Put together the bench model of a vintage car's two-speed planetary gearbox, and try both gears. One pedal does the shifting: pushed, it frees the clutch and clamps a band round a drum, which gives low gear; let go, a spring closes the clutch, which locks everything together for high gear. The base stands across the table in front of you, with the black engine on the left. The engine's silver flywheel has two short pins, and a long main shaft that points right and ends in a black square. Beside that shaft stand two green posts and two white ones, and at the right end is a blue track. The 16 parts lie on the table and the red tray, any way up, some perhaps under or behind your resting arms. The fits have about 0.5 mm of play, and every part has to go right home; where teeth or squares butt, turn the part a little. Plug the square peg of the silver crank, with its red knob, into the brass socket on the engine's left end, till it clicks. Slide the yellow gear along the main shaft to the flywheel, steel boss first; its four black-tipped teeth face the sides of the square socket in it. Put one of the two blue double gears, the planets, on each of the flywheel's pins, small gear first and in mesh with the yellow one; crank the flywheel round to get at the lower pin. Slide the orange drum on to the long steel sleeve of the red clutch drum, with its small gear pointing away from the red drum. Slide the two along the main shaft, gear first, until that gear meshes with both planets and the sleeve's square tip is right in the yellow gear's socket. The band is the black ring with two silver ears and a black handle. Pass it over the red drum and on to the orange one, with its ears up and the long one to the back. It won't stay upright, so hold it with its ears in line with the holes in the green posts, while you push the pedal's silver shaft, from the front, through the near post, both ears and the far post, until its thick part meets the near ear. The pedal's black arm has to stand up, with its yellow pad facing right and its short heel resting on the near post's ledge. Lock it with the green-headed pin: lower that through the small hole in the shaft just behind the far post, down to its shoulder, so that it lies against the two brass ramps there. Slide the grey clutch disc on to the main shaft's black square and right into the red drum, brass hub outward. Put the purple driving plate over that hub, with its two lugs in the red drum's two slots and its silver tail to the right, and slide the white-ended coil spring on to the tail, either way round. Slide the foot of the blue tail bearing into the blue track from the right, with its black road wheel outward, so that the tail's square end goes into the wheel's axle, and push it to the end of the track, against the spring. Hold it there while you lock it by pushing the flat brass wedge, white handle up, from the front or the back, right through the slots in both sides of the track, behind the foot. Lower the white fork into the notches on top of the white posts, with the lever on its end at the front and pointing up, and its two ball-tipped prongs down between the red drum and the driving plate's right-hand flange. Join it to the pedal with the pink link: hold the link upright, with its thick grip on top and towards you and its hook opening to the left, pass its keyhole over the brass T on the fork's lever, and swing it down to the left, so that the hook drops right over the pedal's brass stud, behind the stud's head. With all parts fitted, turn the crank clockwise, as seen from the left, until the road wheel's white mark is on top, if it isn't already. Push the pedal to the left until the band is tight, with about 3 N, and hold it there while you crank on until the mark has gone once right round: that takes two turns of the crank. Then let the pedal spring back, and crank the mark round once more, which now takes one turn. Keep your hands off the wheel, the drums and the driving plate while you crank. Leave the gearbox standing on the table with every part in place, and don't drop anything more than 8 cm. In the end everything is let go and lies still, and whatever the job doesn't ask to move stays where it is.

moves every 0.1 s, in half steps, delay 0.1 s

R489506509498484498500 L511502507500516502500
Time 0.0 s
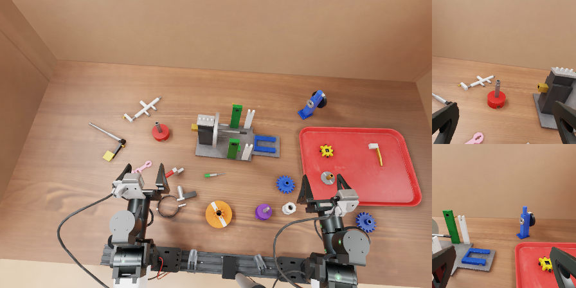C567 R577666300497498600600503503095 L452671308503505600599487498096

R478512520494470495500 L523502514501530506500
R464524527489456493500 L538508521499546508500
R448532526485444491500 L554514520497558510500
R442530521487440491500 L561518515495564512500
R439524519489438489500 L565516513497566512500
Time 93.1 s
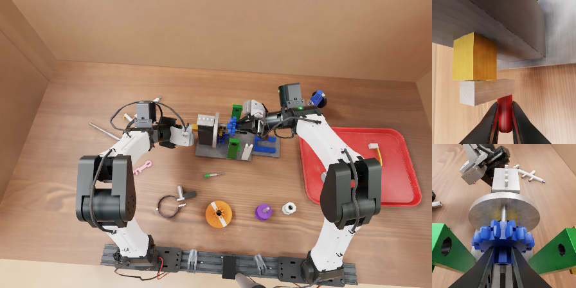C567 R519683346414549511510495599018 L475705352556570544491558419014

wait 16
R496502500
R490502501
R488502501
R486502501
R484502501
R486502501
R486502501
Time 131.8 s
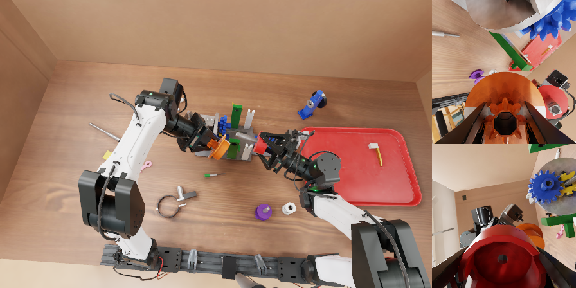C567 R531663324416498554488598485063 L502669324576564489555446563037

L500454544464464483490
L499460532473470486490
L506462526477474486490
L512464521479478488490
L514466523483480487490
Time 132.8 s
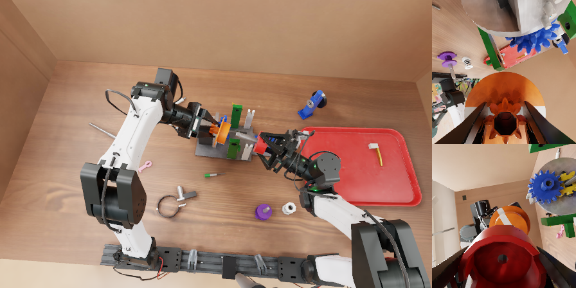C567 R531663324416498554488598485063 L504665332583556494531463588037

L518480496499498494490
L512480495
L506480496
L506480496
L506480496501500494490
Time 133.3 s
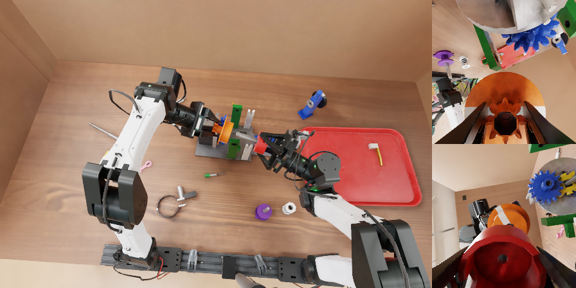C567 R531663324416498554488598485063 L506664333583555494530464588037

L508480495503500494490
L506482496
L503484494
L501486494
L502488496
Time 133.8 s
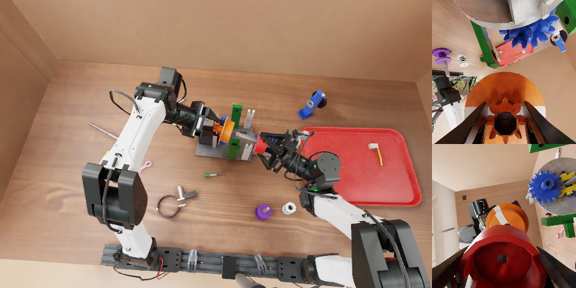C567 R531663324416498554488598485063 L506663333584554494529463588037

L500492498
L500498498
hold
hold
hold
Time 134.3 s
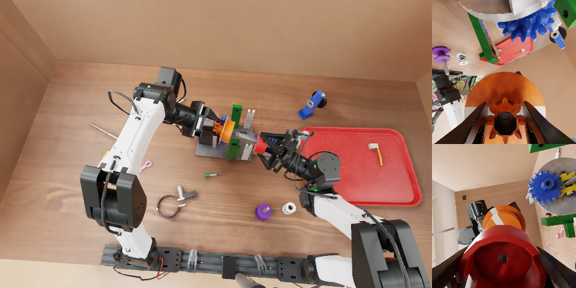C567 R531663324416498554488598485063 L507662332585553495529462588037

hold
L504502500
L508502499500502502490
L512502497
L512500497
L506502499
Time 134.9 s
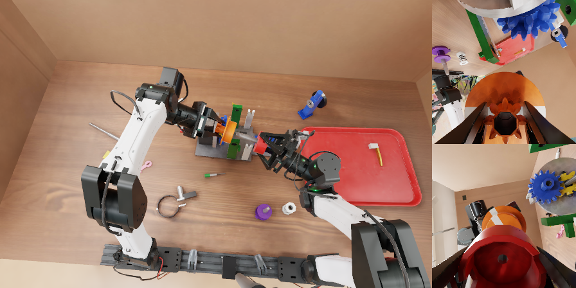C567 R531663324416498554488598485063 L508662332585553494530462587037

hold
hold
hold
hold
hold
L500502502
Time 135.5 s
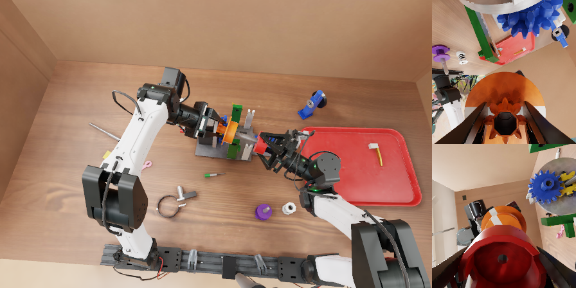C567 R531663324416498554488598485063 L509662331585553494530462588037

L504502500
L506502498
L508502495
L508502495
L508502495
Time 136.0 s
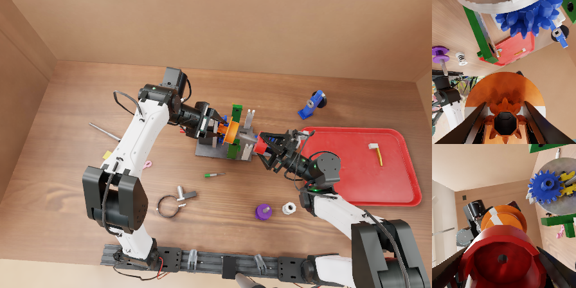C567 R531663324416498554488598485063 L510662331584554494530462587037

L506502498
hold
hold
hold
hold
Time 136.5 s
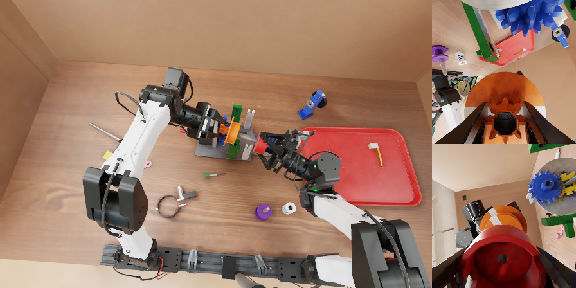C567 R531663324416498554488598485063 L510662331584554494530462587037

L506504498
L512504495
L512504495
L513502493
L513502493
L511502493
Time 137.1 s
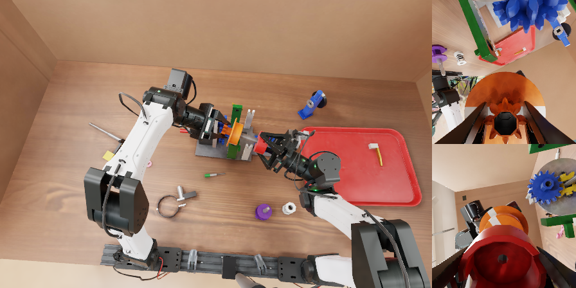C567 R531663324416498554488598485063 L513662330584553494530461587037

L512504495
L514504495
L514504495
L513502493
L512502495
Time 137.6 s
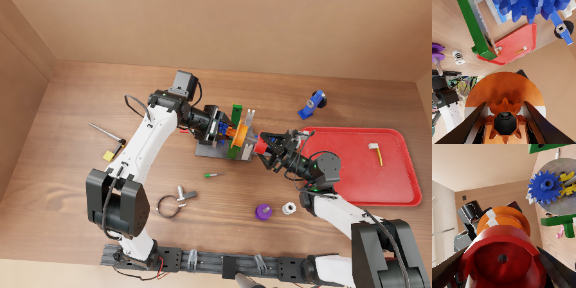C567 R531663324416498554488598485063 L516663329584553494531461587037

L512502495
L512502495
L514504495
L512502495
L511504493
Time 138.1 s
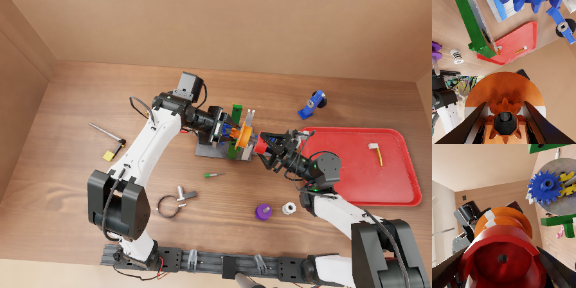C567 R531663324416498554488598485063 L519663328584553494531461587037

L512502495
L512502495
L514504495
L514504495
L510504495
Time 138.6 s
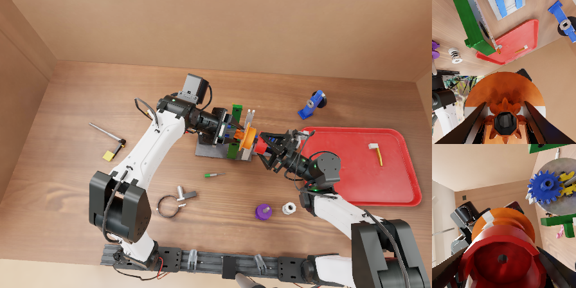C567 R531663324416498554488598485063 L522663327584553494531461587037

L510502495
L510502495
L514504495
L516504495
L519504492
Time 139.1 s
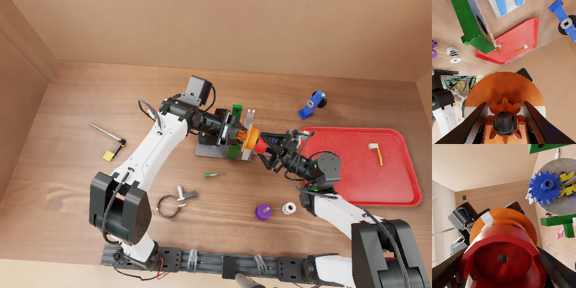C567 R532663324416498554488598485063 L524663327584553495530461587037

L521504490
R496498500 L519504488
R494500499 L517504489
R494498499 L515504489494502499490
R494498499 L515504489494504499490
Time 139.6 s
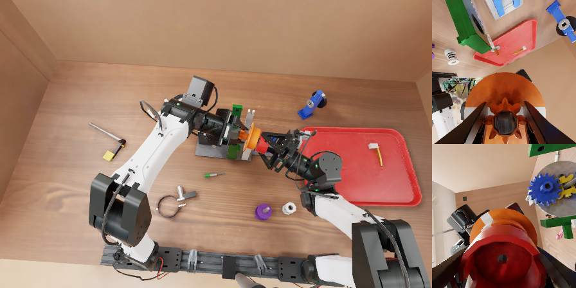C567 R532663324416498555488598485063 L525663327584554497529460587037

R494498499 L515504489494504499490
R494498499 L515504489494504499490
R494498499 L513504491496504498490
R494498499 L511502491
R494498499 L511502491
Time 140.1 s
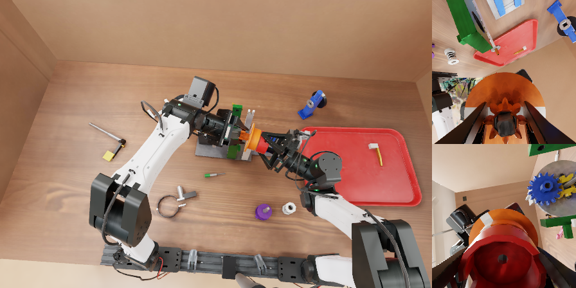C567 R532663324416498554488598485063 L525663327584554496529461587037

R494498499 L506502496498502498490
R494498499 L502500498500500498490
R494498499 L502500498500500498524
R496498498 L502500498500502500524
L500500498498502500516
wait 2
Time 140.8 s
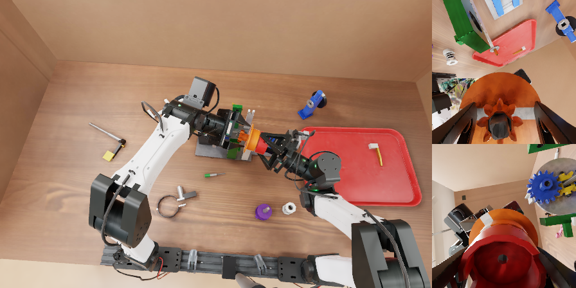C567 R532663324416498554488598485063 L526663327584554497529460587059

hold
hold
hold
L492494503
L484488505502500498500
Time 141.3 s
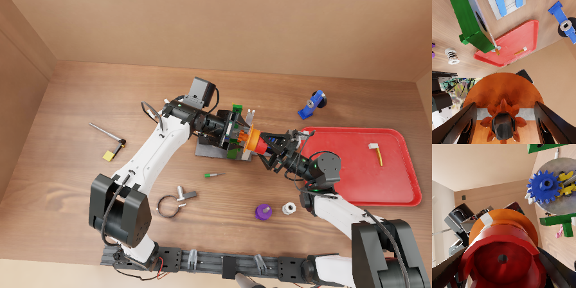C567 R531663324416498554488598485063 L525664326583555496529462588059

L471478510
L457470516506498498500
L442458521510498497500
L432452528516496499500
L448462526518498498500
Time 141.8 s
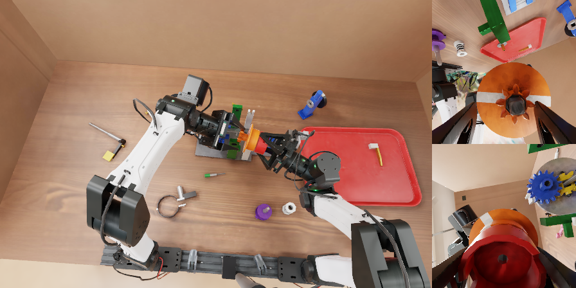C567 R531663324416498554488598485063 L520661324584554491530468590059

L468474525518498498500
L482484520516500499500
L483488517512498501500
L481490518512496501500
L482492520510496501500
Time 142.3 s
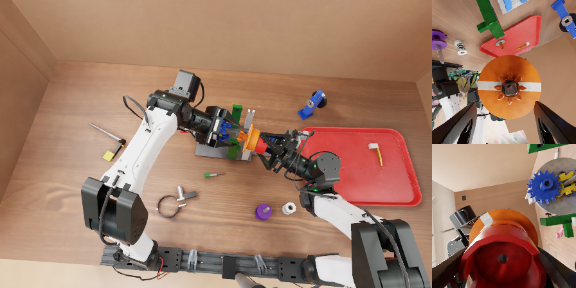C567 R531663324416498554488598485063 L517658325584553492531464588059

L485494515508496501500
L491494511508496501500
L495498506504498504500
L496498504
hold
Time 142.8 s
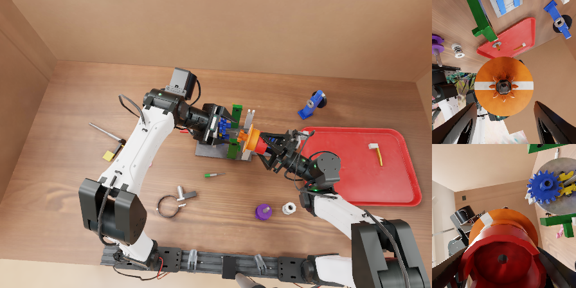C567 R531663324416498554488598485063 L515657327585553495529461587059

hold
hold
hold
hold
hold
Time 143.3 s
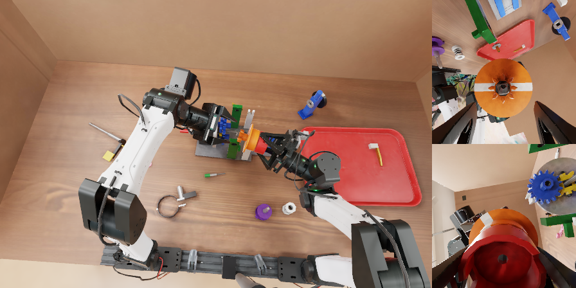C567 R531663324416498554488598485063 L515657327584554496530461587059

hold
R516508523505494494490 L494502499512502501500
R532516545511488489490 L486506497522506502500
R541528557513486485490 L482510496528508504500
R540560549505482484490 L481522494529510506500
R535572539503478486490 L481530494529512508500
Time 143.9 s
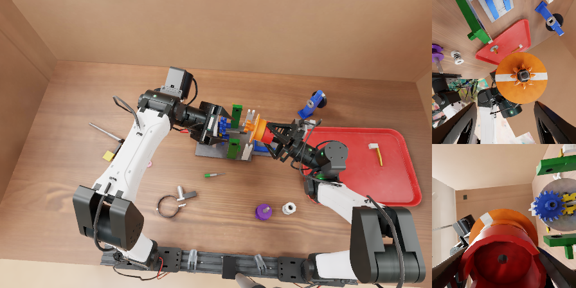C567 R537662332415497552492599491063 L513655327584555501531451581059

R535580537499478486490 L481532494529512508500
R539588529497478490490 L479530494531512507500
R540588521497480492490 L479528494533512507500
R540590517498480494490 L479528492531512507500
R535596509492482497490 L481530492531512507500
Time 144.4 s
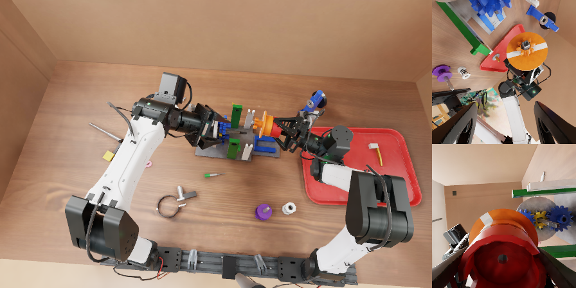C567 R546674342410502545498600492063 L509656327582556507538436567059

R531602505488482499490 L481530494531512507500
R526604500486484501490 L481530494531512507500
R503592494486488503490 L477532492535512509500
R483580487484490503490 L475532490541514511500
R469558485486492503490 L471534490543516512500
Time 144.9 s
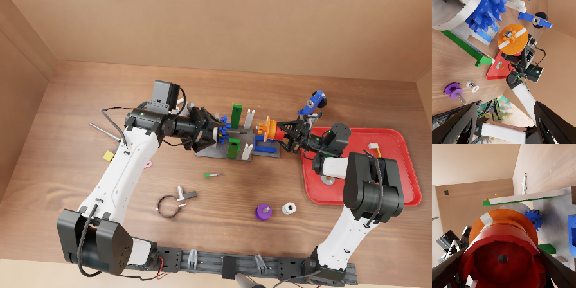C567 R552688345408505539500599487063 L505658326581556515544424548059

R461542487488492503490 L471534490545516512500
R469534489488494503490 L471536492547516512500
R483538491484498503490 L473536490547518512500
R493538493484500503490 L473536490545518512500
R495538492486500503490 L473536490545518512500
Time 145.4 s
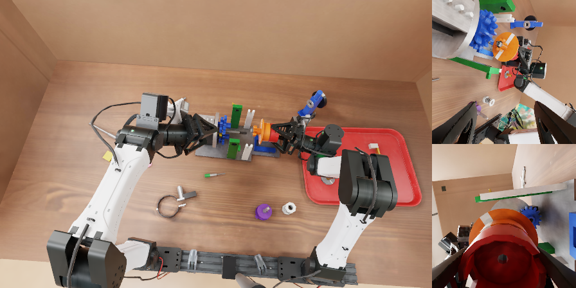C567 R547690344407504536500599487063 L500660326580554527551416518059

R495538492486500501490 L473536488545518512500
R495538492484500501490 L475536488545518512500
R495530492488500501490 L477534486547520510500
R496518494 L479534486545520510500
R495512492 L479532484545522510500
